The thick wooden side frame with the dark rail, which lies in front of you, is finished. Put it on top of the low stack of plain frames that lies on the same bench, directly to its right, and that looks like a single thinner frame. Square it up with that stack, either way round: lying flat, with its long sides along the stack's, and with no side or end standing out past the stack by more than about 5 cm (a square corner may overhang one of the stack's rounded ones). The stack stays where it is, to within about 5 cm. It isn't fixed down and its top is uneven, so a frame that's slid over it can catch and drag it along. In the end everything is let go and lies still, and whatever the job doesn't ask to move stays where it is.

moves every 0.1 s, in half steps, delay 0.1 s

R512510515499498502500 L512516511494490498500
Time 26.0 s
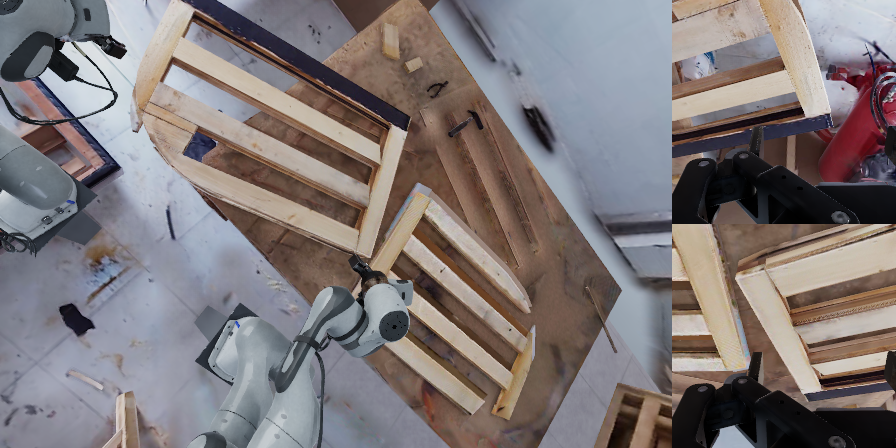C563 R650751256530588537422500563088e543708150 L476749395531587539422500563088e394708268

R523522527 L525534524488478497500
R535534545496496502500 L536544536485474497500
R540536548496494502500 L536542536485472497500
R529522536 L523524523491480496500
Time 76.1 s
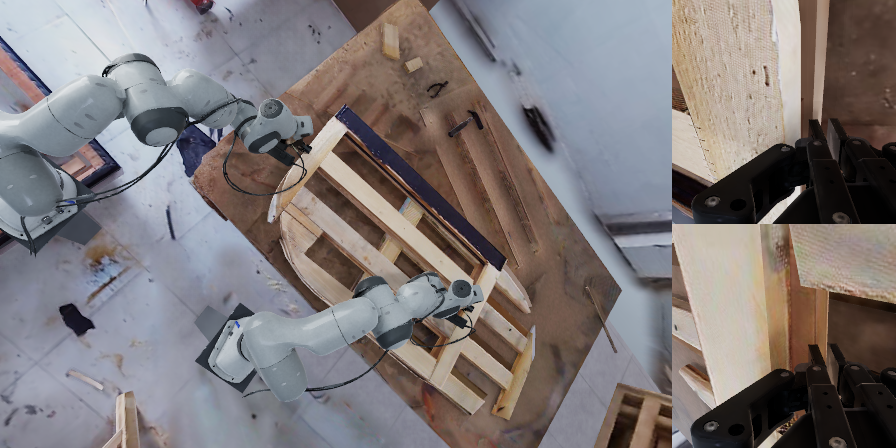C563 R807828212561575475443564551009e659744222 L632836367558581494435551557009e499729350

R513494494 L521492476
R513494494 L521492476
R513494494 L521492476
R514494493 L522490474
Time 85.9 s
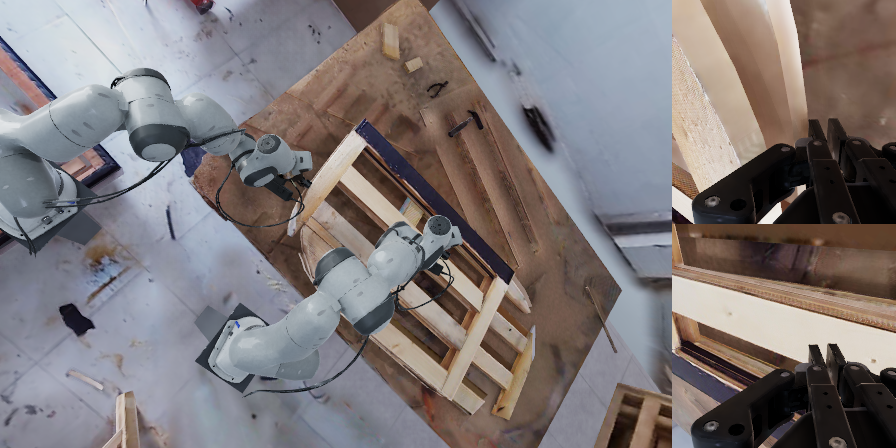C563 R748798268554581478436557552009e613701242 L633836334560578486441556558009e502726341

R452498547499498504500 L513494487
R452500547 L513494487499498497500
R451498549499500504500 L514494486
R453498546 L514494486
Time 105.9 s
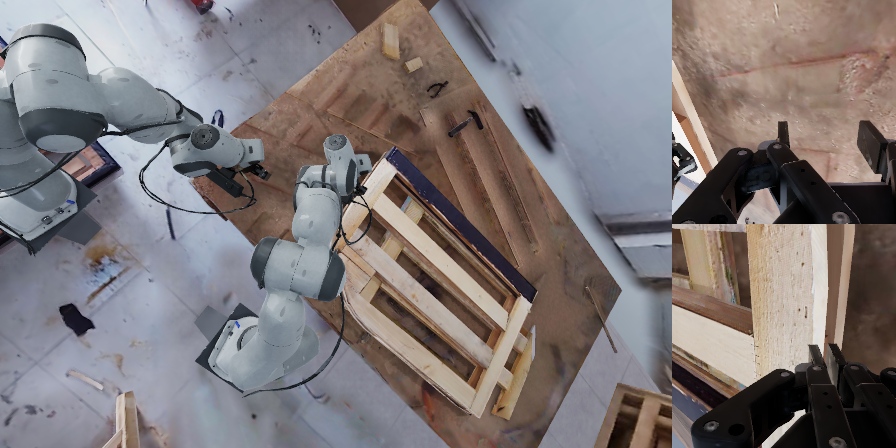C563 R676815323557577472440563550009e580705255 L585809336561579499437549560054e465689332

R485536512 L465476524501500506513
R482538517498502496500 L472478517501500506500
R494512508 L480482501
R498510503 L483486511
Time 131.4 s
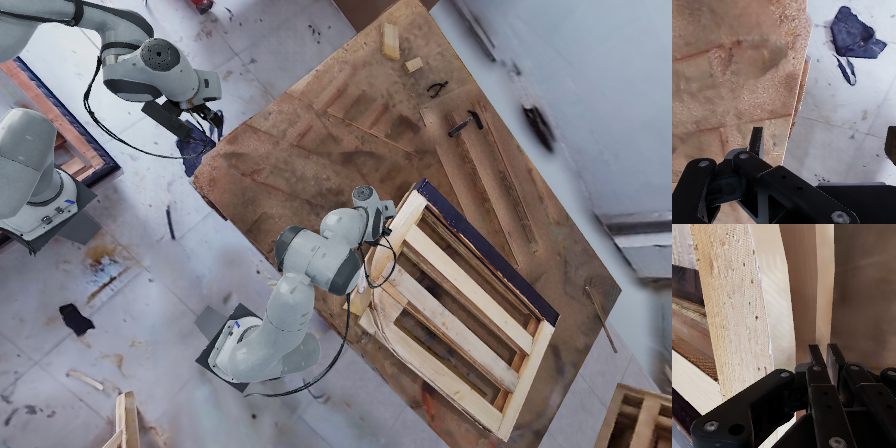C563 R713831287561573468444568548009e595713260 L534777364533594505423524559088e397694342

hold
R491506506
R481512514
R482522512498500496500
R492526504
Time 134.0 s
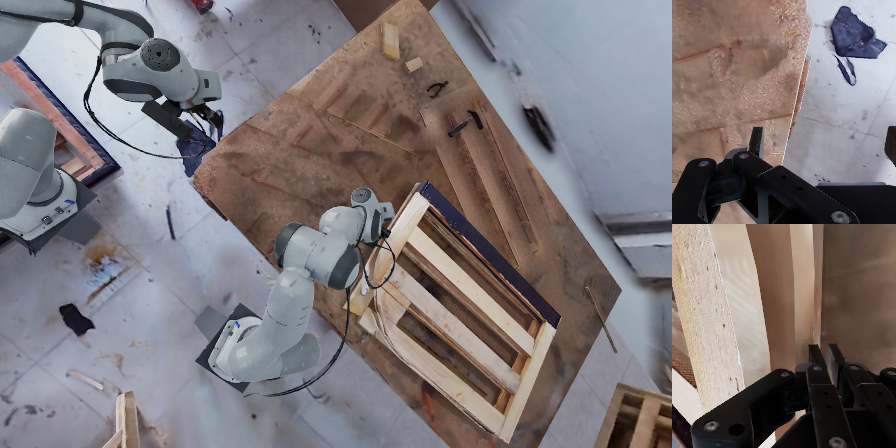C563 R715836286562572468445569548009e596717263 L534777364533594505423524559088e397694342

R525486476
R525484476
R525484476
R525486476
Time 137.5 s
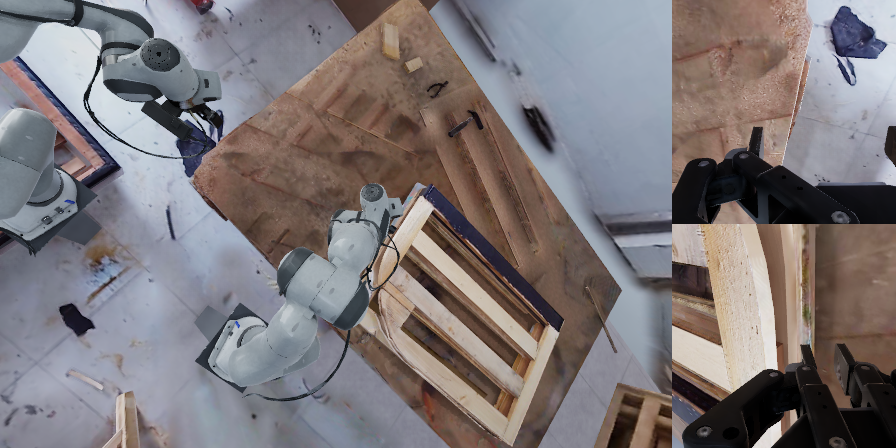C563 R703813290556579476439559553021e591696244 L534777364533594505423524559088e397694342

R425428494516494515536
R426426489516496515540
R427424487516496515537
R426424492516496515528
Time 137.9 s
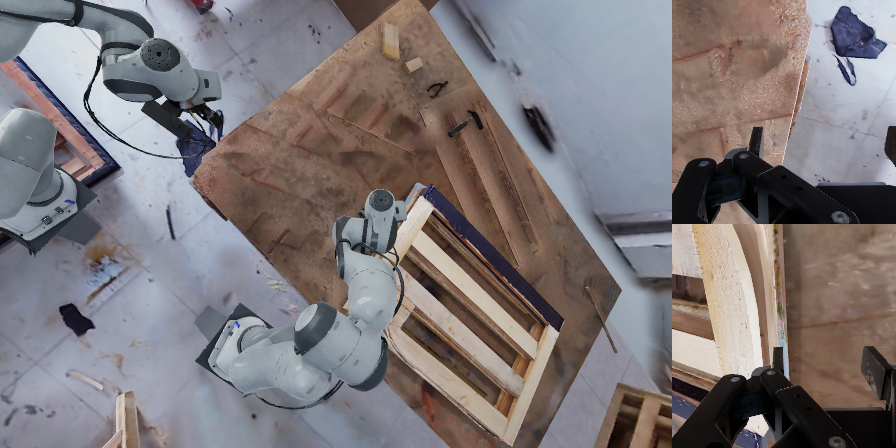C563 R686795290546588490431543558065e597683210 L534777364533594505423524559088e397694342

R427426495516496515518
R425428494514496514508e521518382
R425428494516496513500e507520399
R430434494516496513500
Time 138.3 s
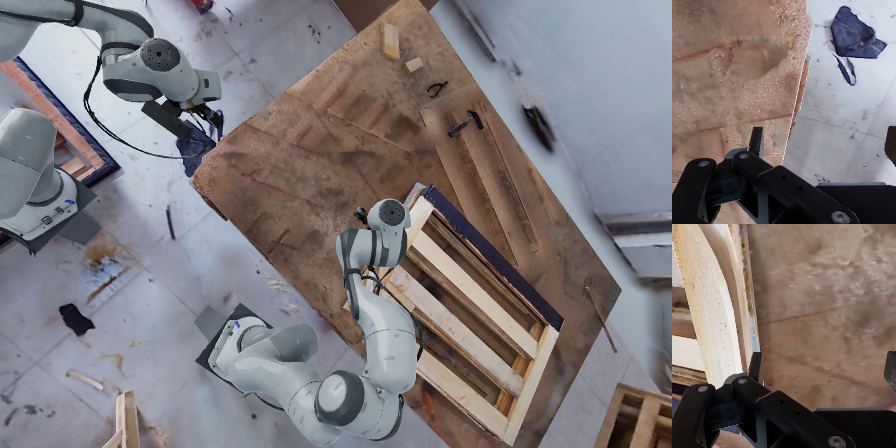C563 R671779289535594502425527561088e608685180 L534777364533594505423524559088e397694342

R439440491513494513500
R467470492507496507500
R489492498
R501508503
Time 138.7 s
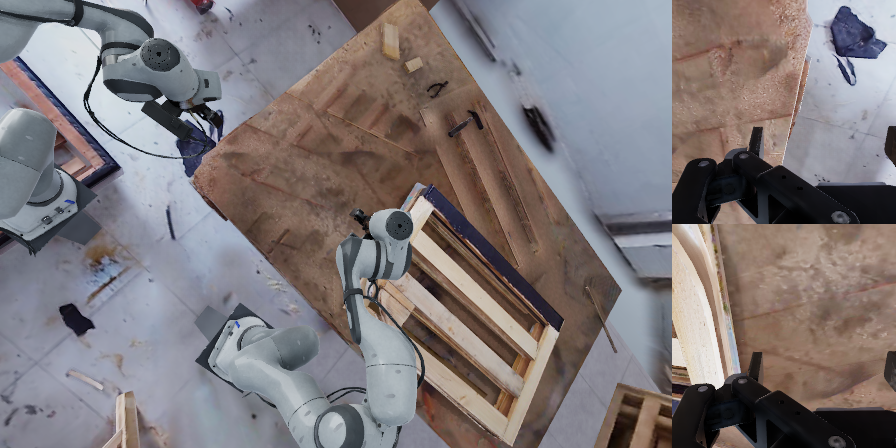C563 R661769288528595510422517560088e609690167 L534777364533594505423524559088e397694342

R499502504
hold
hold
hold
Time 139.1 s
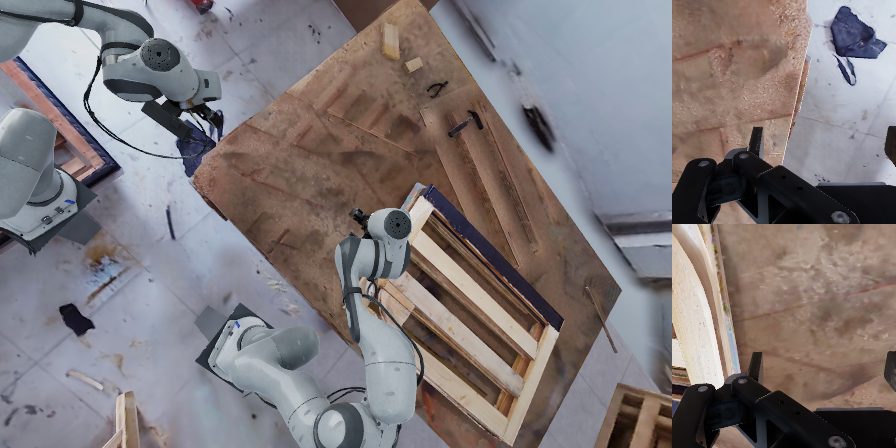C563 R661769288529595510422517560088e608689168 L534777364533594505423524559088e397694342

hold
hold
hold
hold
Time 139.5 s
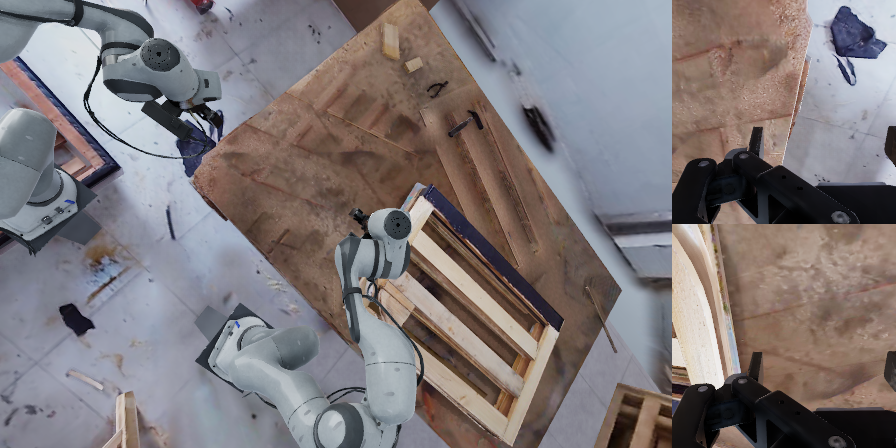C563 R661769289529595510422517560088e608689167 L534777364533594505423524559088e397694342

hold
hold
hold
hold
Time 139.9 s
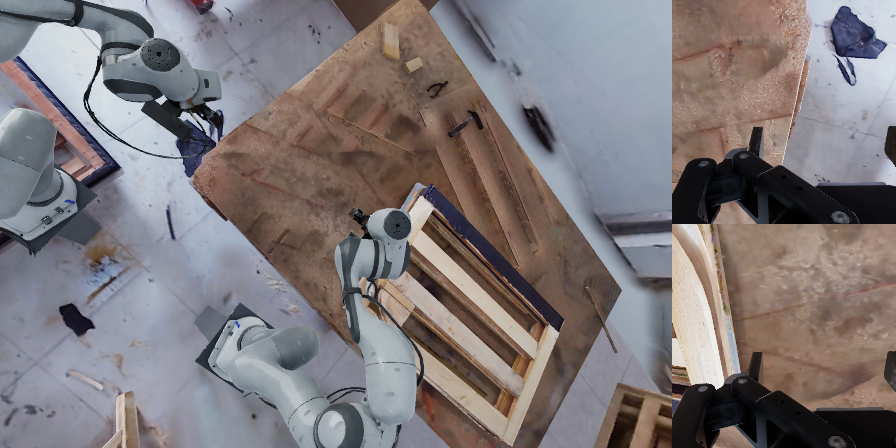C563 R661769289529595511422517560088e609689167 L534777364533594505423524559088e397694342

hold
hold
hold
hold
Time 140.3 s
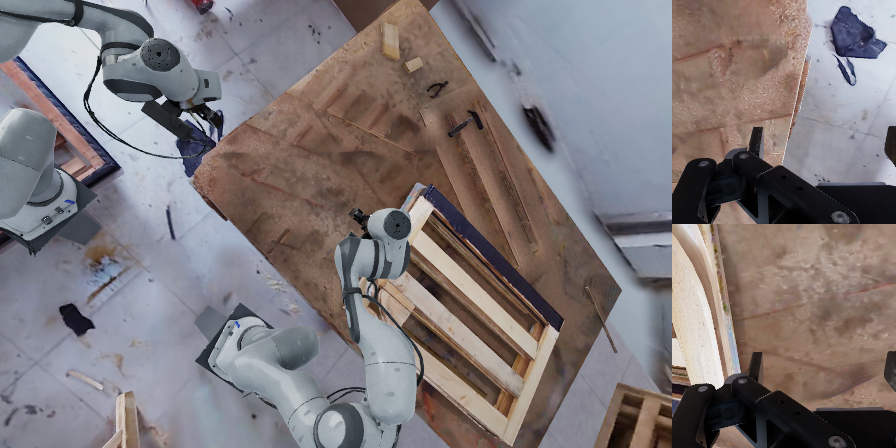C563 R661769289529595511422517560088e609689167 L534777364533594505423524559088e397694342

done
